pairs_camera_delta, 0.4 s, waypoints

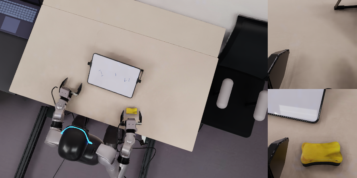R -14 135 1426, 3 -87 50, 100 3 0, 86. L -359 -42 1485, 37 -86 36, 92 39 -1, 86. Camera 1499, 0 -13 -99

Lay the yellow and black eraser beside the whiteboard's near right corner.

done
